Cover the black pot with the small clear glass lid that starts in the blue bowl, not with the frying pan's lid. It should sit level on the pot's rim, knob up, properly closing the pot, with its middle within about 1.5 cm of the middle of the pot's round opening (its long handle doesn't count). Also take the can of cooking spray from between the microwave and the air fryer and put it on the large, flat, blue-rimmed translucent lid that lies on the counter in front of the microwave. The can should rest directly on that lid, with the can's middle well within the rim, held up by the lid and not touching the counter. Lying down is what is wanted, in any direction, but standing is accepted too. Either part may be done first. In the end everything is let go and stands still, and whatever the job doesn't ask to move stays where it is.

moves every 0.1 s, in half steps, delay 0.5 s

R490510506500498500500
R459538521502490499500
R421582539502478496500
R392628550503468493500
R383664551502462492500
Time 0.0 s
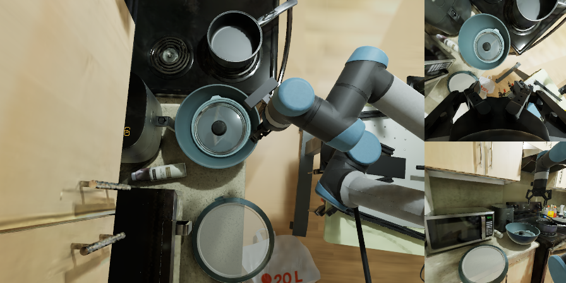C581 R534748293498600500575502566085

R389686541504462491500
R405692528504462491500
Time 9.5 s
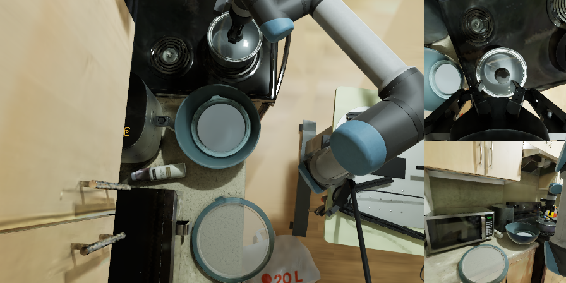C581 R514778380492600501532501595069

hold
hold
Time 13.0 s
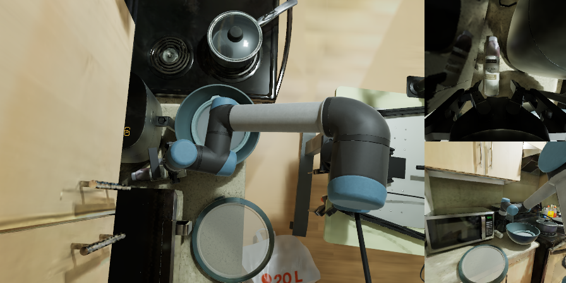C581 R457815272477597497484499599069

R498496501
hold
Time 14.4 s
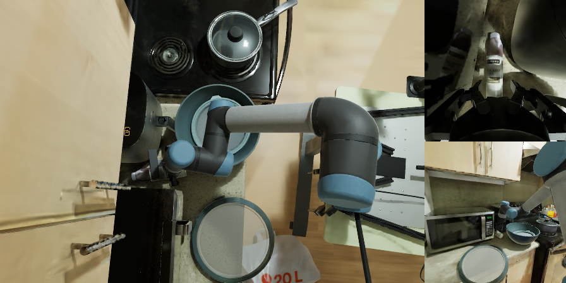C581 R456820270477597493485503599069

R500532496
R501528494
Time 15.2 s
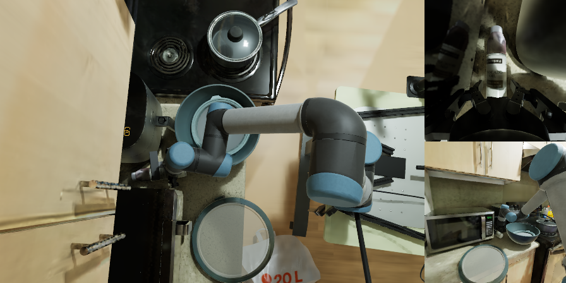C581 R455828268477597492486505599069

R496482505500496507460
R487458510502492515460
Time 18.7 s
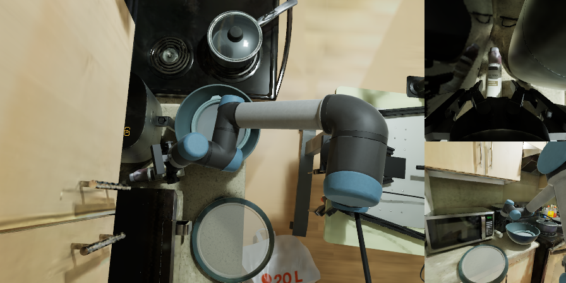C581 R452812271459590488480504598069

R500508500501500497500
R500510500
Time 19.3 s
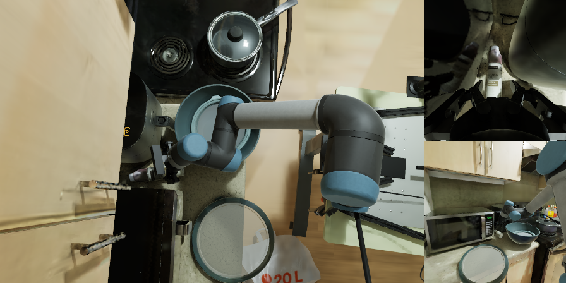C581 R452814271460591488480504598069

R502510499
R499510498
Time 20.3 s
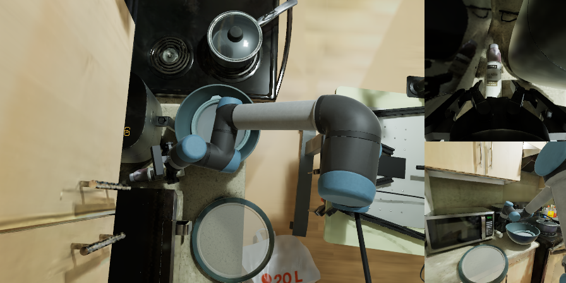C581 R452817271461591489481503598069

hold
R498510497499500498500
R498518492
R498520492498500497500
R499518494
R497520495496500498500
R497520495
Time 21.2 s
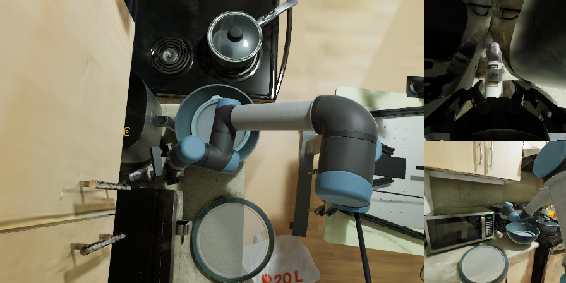C581 R452819270462592489481504598069

R498514497
R499516498
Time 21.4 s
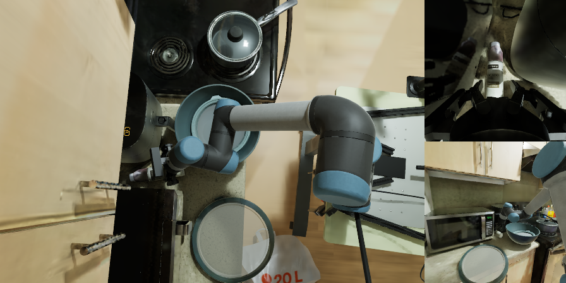C581 R451820270462592489481505598069

R499514498497500499500
R501514497
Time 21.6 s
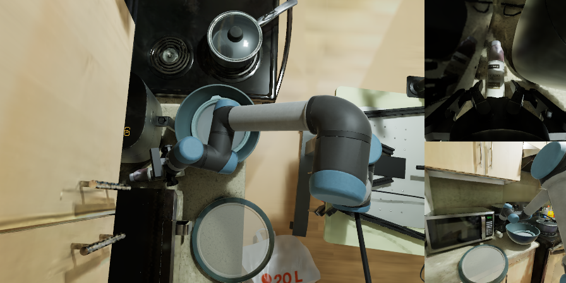C581 R451822269463592488481506598069

R501512497
R499512498
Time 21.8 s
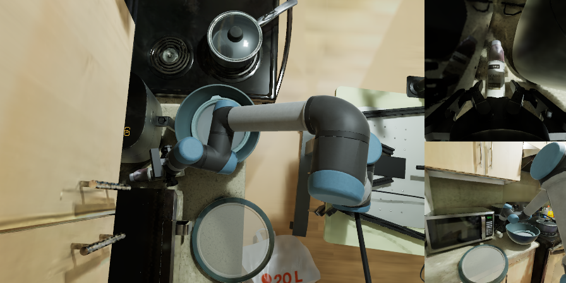C581 R451823269463592488481506598069

R499510498
R499510498
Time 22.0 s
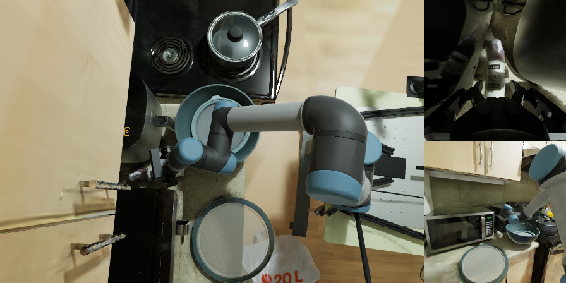C581 R450824269463592487481506598069

R500508500
R500508500
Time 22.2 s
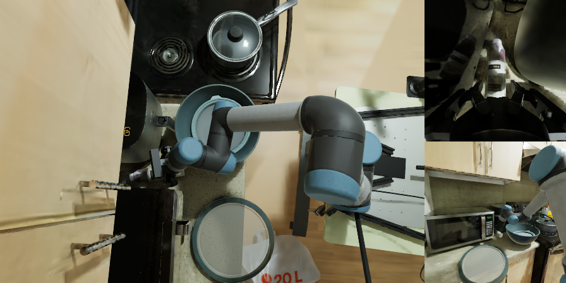C581 R450825268463592487481507598069

R502506499
R501506497
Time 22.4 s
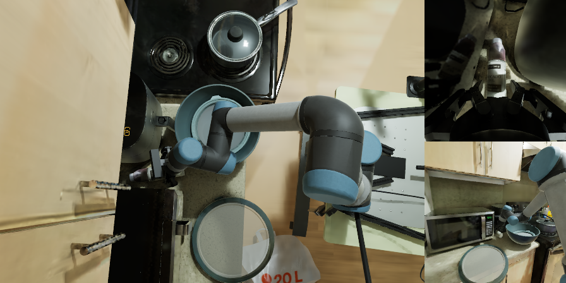C581 R450826268463592486481507598069

R502506499
R502506499
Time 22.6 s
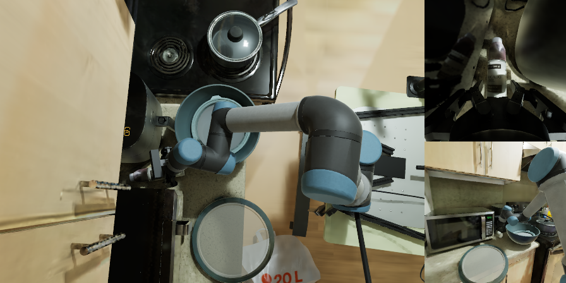C581 R450827268463592486481507598069

R500506500
R500506500
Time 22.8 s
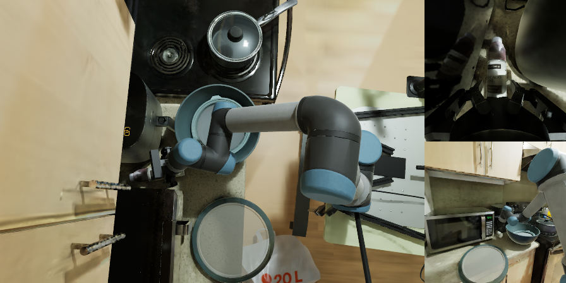C581 R450827268463592486481507598069

R500508500
R502506499
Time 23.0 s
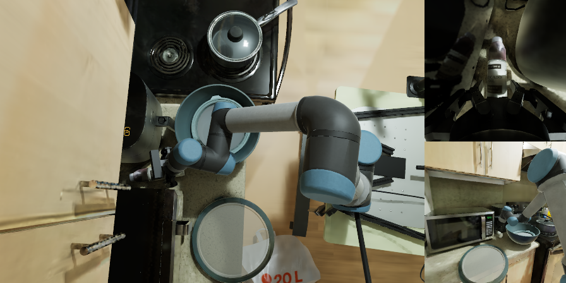C581 R450828268463592486481507598069

R501508497
R501506497
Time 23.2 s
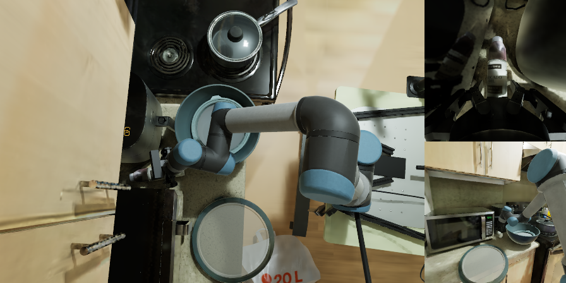C581 R450828268463592486481507598069

R502506499
R500502500500500500491
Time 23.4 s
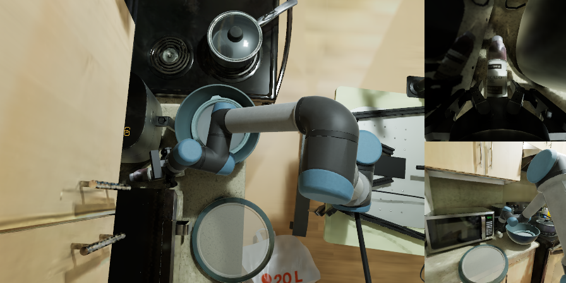C581 R450829268463592486481507598069

R500502500500500500491
R500502500500500500460
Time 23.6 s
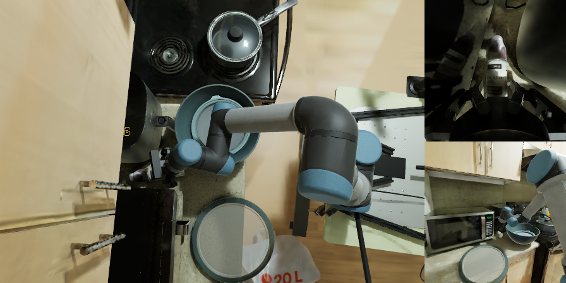C581 R450829268463592486481507598069

R503500501500500500460
R503500501500500500460
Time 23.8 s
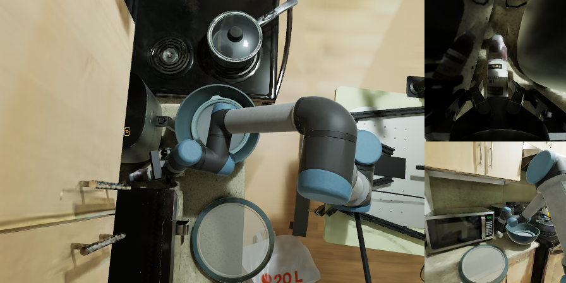C581 R450830267463592486481507598069

R503500501499500498460
R500500500499500498460
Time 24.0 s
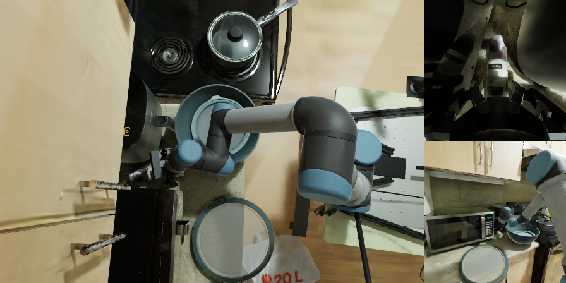C581 R450830267463592486481507598064

R500500500500500500460
hold
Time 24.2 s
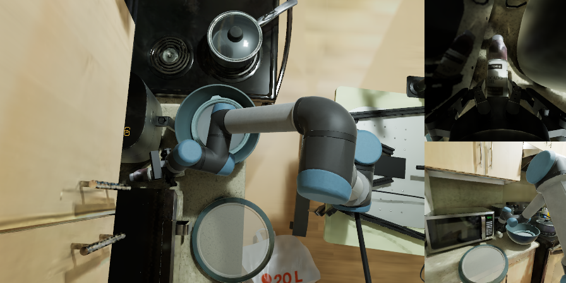C581 R450830267463592486481507598053

hold
hold
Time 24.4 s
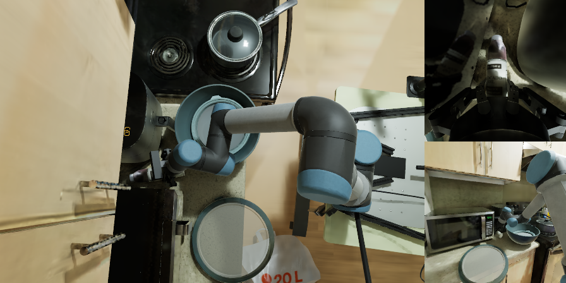C581 R450830267463592486481507598048

hold
R499480503499500506490
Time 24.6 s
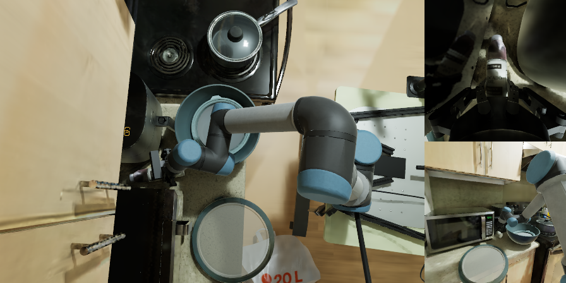C581 R450830267463592486481507598048

R497460507497500511490
R494434509495500515490
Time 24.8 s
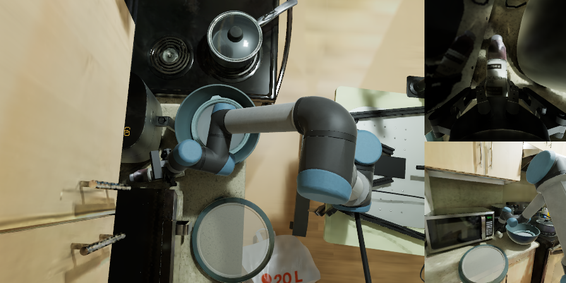C581 R450830268462592486481507598048

R493420507496498517490
R493402504493496519490
R497394502490496518490
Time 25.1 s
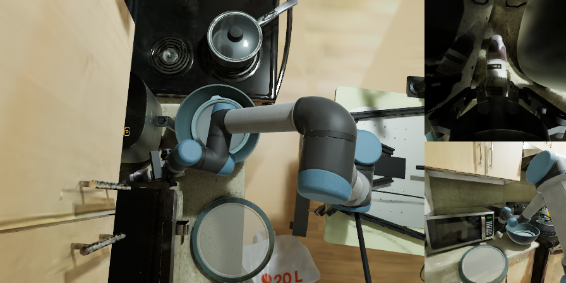C581 R450830268462592486481507598048

R507382500484498517490
R520378497483500515490
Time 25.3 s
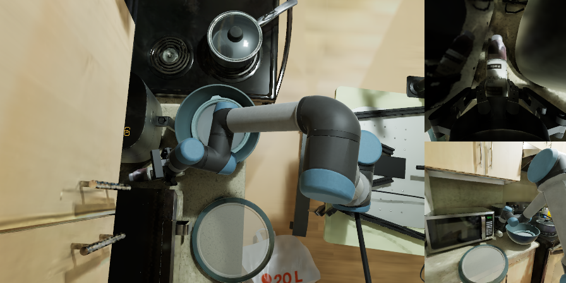C581 R449826268459590485481507598048

R546386498485508509490
R566398500487516506490
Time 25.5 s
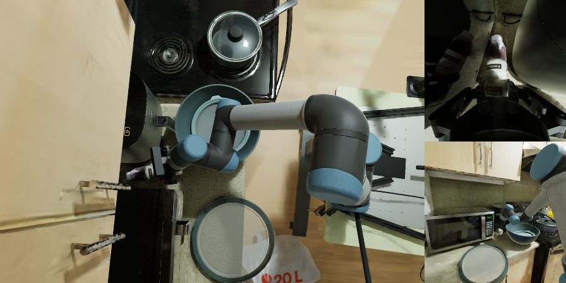C581 R449819268455588484480508598048

R585414501490528504490
R591422503493534504490
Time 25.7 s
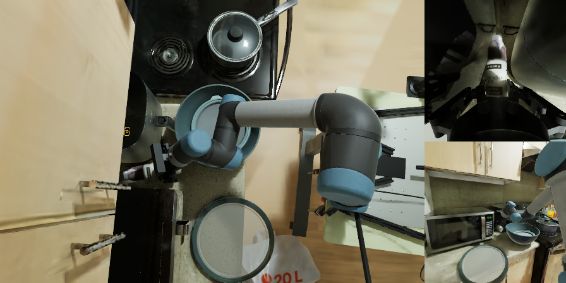C581 R449809269451585480478511597048

R584438500497540502490
R572444498499540503490
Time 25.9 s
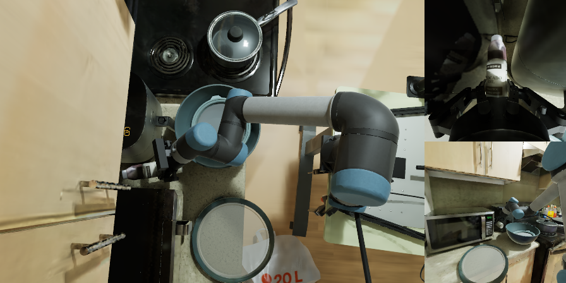C581 R451799268447581476478515596048

R558456495499542503490
R553458495500542504490
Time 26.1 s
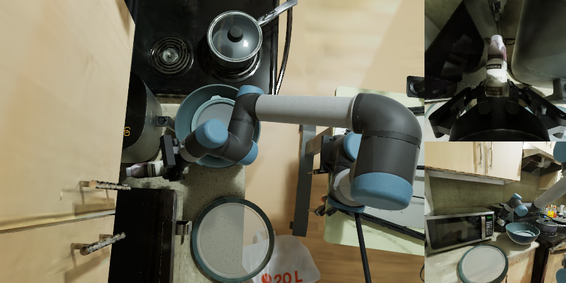C581 R458790268445580476484519597048

R546464495500542504490
R543464494502542503490
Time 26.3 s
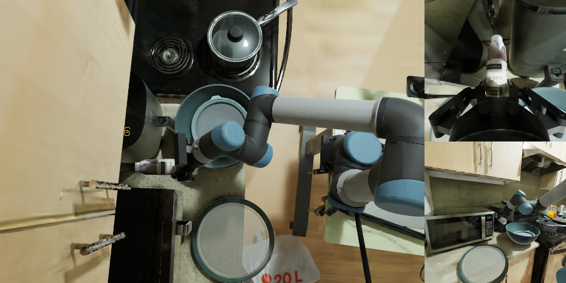C581 R466784268442579481495520598048

R541466494501542502490
R541466494501542502490
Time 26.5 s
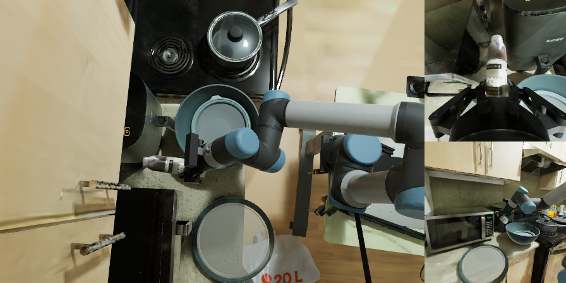C581 R472780268440579488508521598048

R539466495502540503490
R539466495502540503490
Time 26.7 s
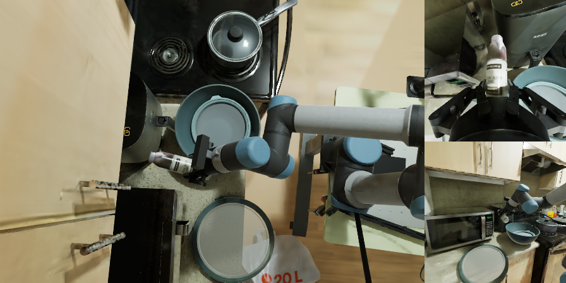C581 R477777268438578496521521596048

R537466496502540503490
R536466494502542503490
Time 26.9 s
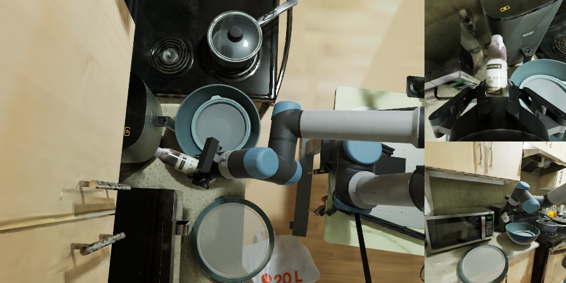C581 R481774267438578505533520592048

R535468495502542503490
R535468495502540503490
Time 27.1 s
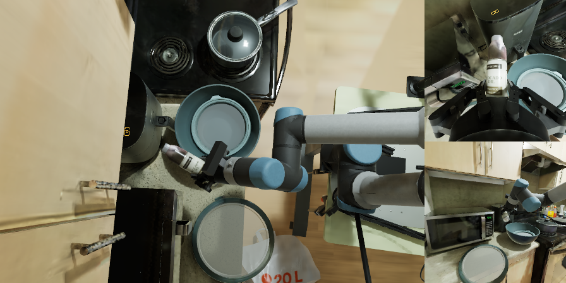C581 R485772267439578514545520587048

R528472497502534503490
R523474495502526503490
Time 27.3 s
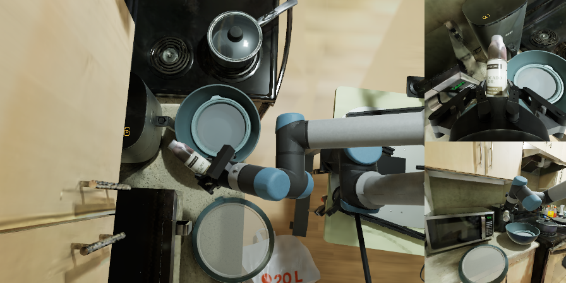C581 R488770266441578522556519581048

R510482496499514503490
R503490498
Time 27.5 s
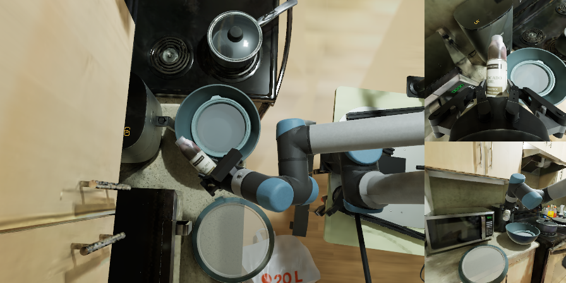C581 R492767266444577531566519573048

R499494498
R500492500
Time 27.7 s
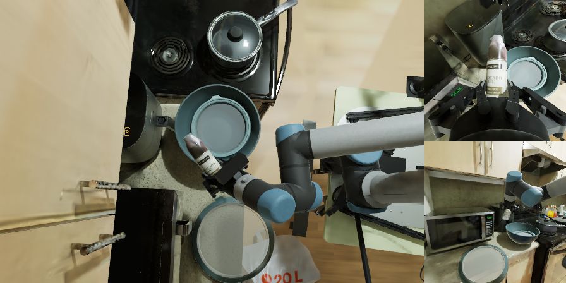C581 R495765266448577538575519564048

R500492500
R500492500
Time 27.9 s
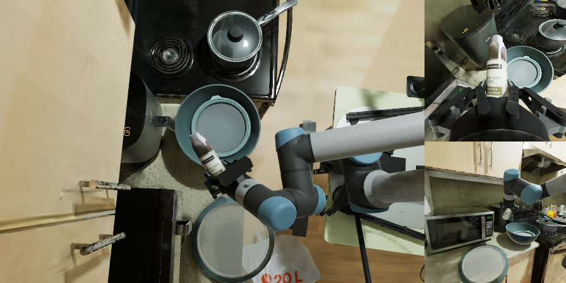C581 R497764266451576542579518558048

R500496500
hold
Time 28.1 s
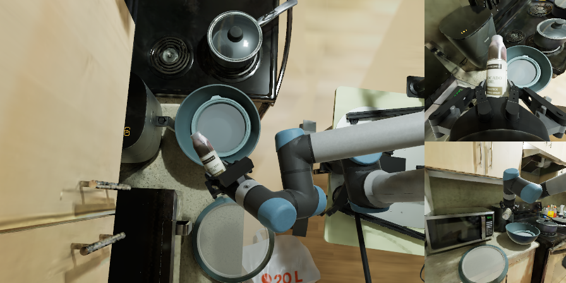C581 R497764265452576543580519557048

hold
hold
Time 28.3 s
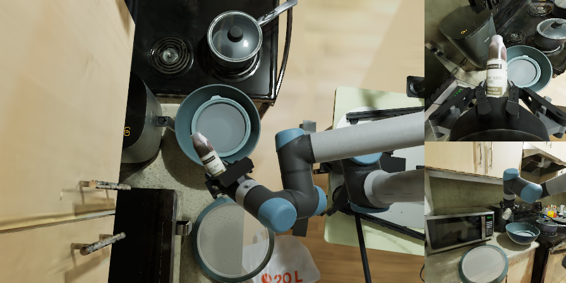C581 R497764265451576542580519557048

hold
R494514483499500498490
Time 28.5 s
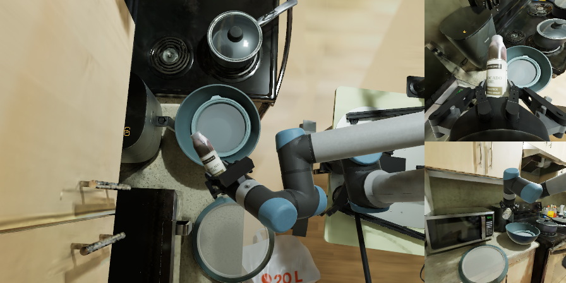C581 R497763265451576542580519557048

R486552436493498493490
R483608370487496482490
R494660311481494474490
R519694276484496467490
R551708274488500465490
R544636358495500477490
